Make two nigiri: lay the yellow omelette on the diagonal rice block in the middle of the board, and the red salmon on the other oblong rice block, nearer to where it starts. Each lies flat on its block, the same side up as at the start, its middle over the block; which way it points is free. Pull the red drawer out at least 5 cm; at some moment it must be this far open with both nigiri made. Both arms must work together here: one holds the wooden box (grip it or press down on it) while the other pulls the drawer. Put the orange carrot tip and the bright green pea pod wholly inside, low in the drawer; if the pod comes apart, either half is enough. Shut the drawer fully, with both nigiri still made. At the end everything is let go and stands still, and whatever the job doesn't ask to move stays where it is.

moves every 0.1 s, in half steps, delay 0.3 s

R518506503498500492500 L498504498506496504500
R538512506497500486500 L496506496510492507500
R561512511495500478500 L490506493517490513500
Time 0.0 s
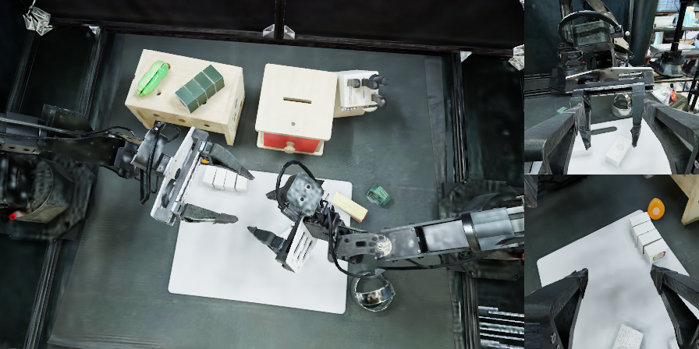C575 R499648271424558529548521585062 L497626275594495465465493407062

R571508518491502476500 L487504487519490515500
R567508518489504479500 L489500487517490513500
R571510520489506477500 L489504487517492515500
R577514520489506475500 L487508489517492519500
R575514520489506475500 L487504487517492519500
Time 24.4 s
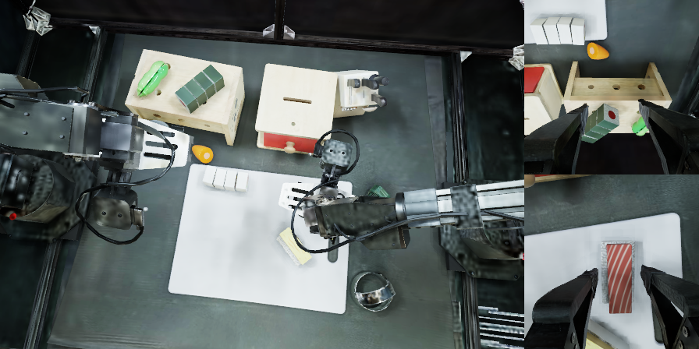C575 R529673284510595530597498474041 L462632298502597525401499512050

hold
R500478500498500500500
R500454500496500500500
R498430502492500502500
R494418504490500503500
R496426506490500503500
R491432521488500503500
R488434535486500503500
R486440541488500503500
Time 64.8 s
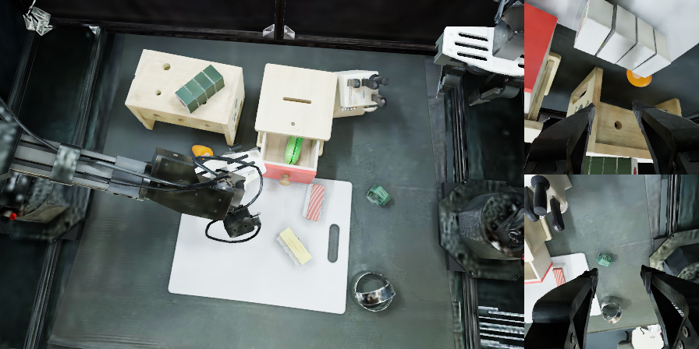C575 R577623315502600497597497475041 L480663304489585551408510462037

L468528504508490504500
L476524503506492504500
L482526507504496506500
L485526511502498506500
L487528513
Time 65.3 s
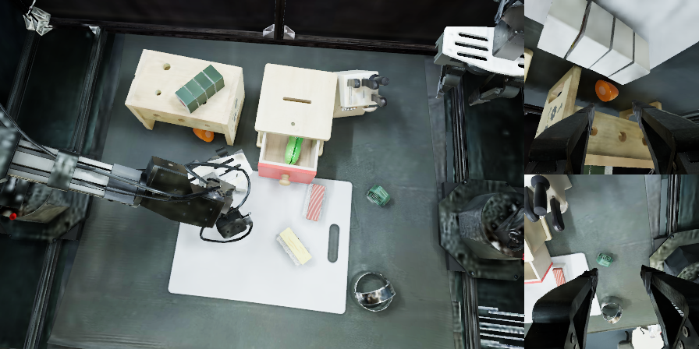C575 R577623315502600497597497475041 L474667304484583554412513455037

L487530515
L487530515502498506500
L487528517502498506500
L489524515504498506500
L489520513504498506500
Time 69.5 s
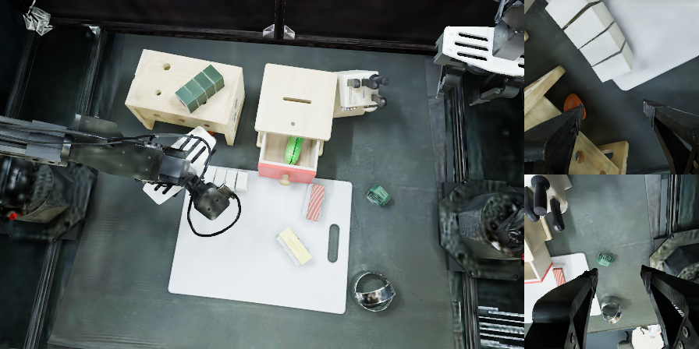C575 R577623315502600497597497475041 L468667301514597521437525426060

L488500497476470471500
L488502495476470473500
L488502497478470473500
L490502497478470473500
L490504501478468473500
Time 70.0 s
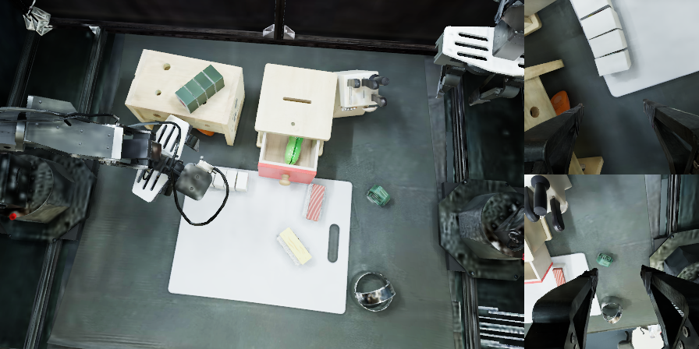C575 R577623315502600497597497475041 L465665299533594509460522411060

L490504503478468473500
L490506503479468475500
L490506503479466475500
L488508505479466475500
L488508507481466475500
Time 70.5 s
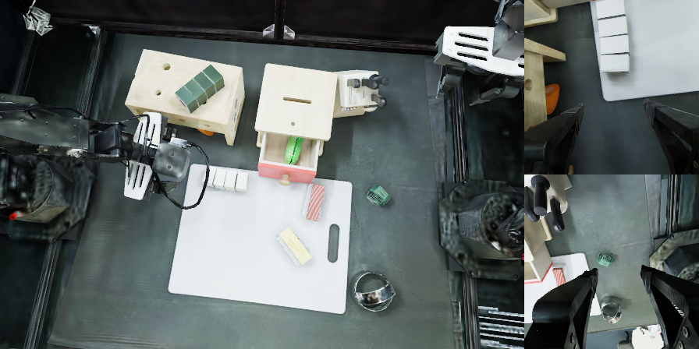C575 R577623315502600497597497475041 L463664298552585504485514402060

L490510509481466475500
L488512509481466477500
L491512513481464479500
L491512515483464479500
L491514517483464479500
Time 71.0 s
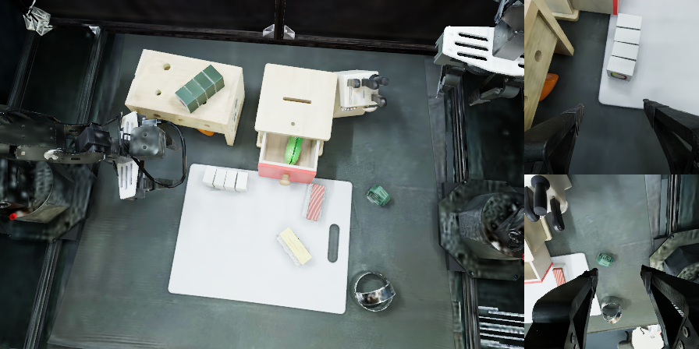C575 R577623315502600497597497475041 L460663299568573507511499401060

L491516517483464479500
L491518517485464481500
L491520519485464483500
L491524523487462485500
L493526526489460487500
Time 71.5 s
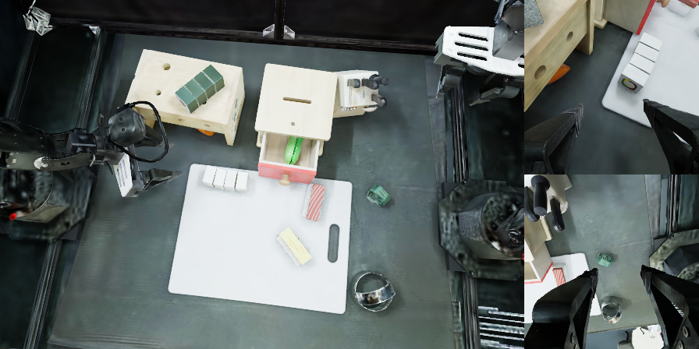C575 R577622315502600497597497475041 L459664302578560518536480409060

L496530528495458490500
L496532532500458492500
L498532536506456494500
L498532540512456495500
L506528536518460495500
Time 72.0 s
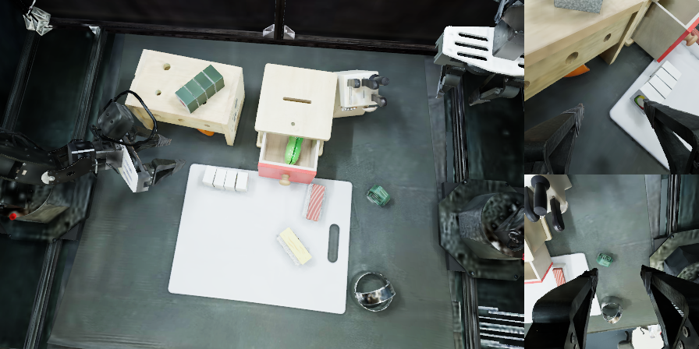C575 R577622315502600497597497475041 L459667307577551537558467426060

L510522532520466497500
L507516526518474499500
L507514522516480499500
L507514518516482499500
L507514516516484499500
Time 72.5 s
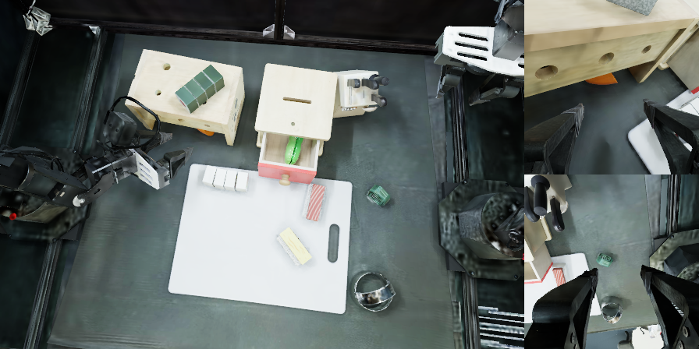C575 R577622315502600497597497475041 L459671314565543562576469442060

L507514514514486499500
L503514512514486501500
L503512512514486501500
L502510506510492501500
L500508504506496502500
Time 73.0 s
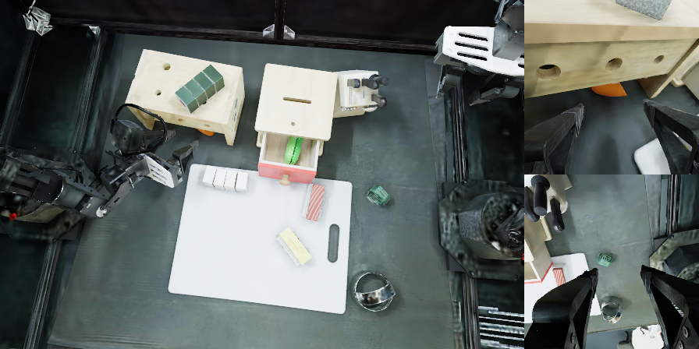C575 R577622315502600497597497475041 L461673318557536574582472450060

L498508502
L498506500
L498506500
L498506500
L498506500
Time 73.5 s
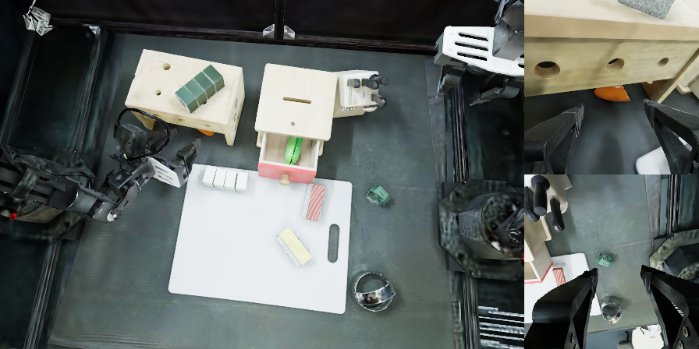C575 R577622315502600497597497475041 L461673319554533577584473452060

L498506500
L498506500
L498506500
L498506502
L498506502
L498506500
L498506500
L498506502
L498506500
L498506500
L498506500
L498506500
L498506500
L498506500
L498506500
L498506500
L498506500
L498506500
L498504500
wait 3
L506508506500500498500
L511516511500500496500
L515518519500500494500
L513516525500498494500
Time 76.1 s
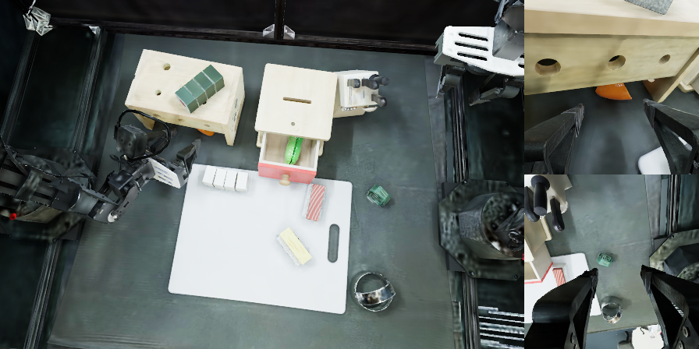C575 R577622315502600497597497475041 L461674319555532577584474452060

L513514525
L513510523
L513506523
L513506523
L507504518
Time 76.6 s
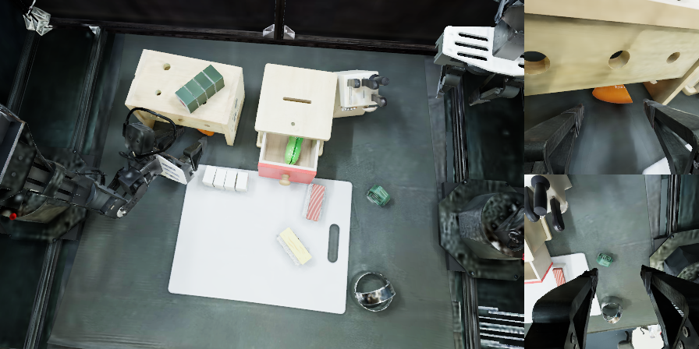C575 R577622315502600497597497475041 L464678322556531577582471451060

L507502516
L507502516
L507502516
L505502518
L507500518
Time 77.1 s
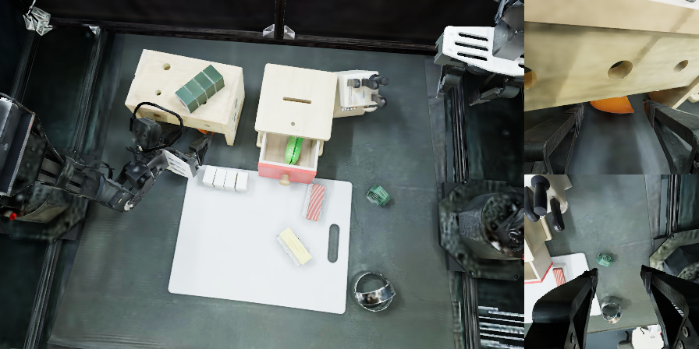C575 R577622315502600497597497475041 L467679325556530577582471451060

L505502516
L501502512
L498500508
L498500506
L498500506
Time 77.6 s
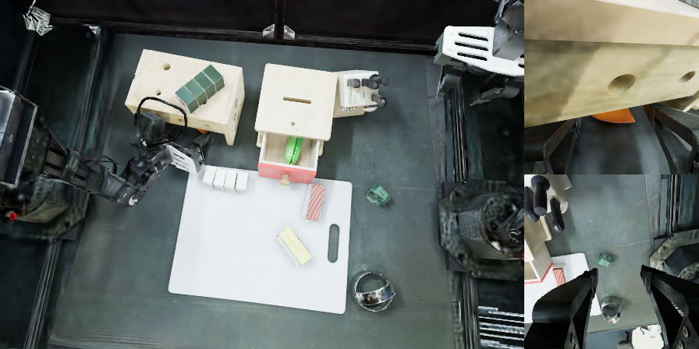C575 R577622315502600497597497475041 L468679327556530577582470452060

L498500506
L498500506
L498500504
L498500504
L498500504
L498500504
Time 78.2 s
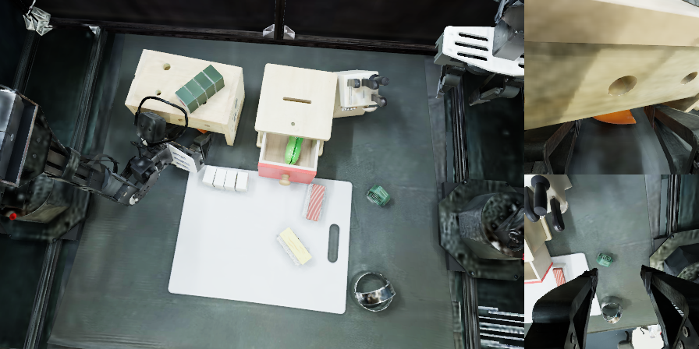C575 R577622315502600497597497475041 L468679328556531577583471452060

L498500504
L498500504
L498500504
L498500504
L498500504
L498500504
L498500504
L498498504
L498500504
hold
hold
hold
L498498504
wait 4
L500500500500500500495
L500500500500500500495
L500500500500500500492
L502502500500502500492
L502502500500500500492
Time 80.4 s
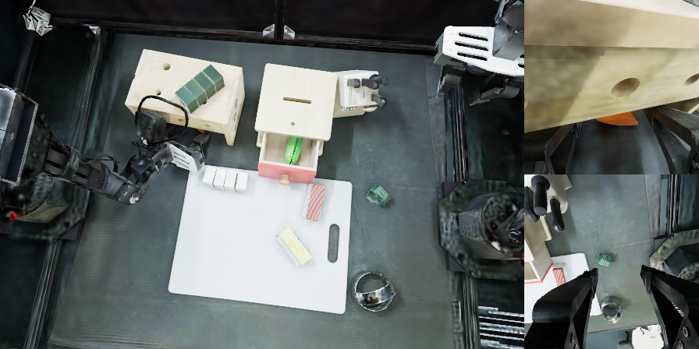C575 R577622315502600497597497475041 L468679328555531577583471452057

L500502500500500500492
L500502500500500500492
L500502498500500500492
L498502500500500500492
L500502498500500500495
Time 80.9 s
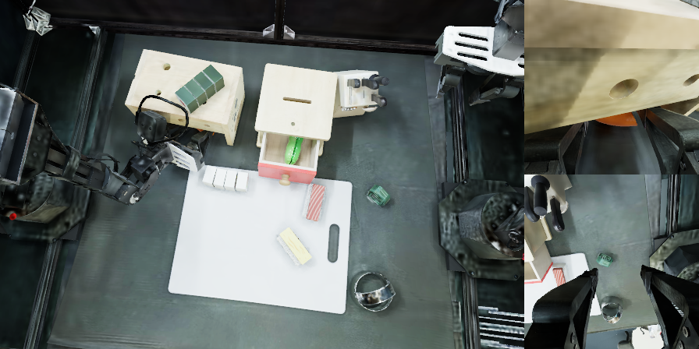C575 R577622315502600497597497475041 L468679328556531577583471452043

L500502500500500500495
L500502498500500500506
L491502488
L485500479
L480498467
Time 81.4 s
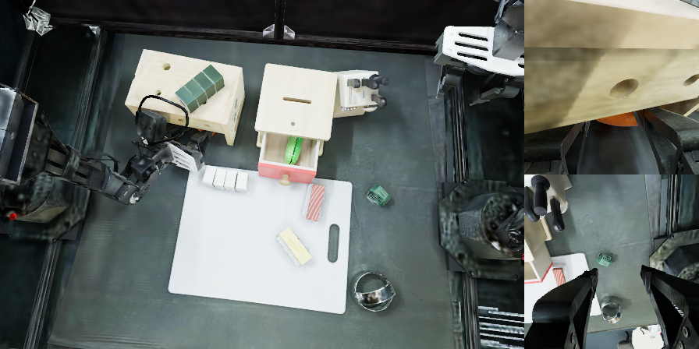C575 R577622315502600497597497475041 L468679328556531577583471452043

L476498465
L474494465
L472492467
L474484467
L474478469
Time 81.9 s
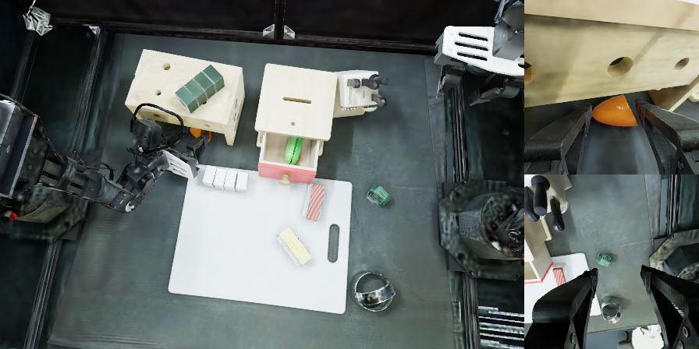C575 R577622315502600497597497475041 L465679323555531577583471452043

L474474473
L477472475
L481482485
L487494491
L492500496
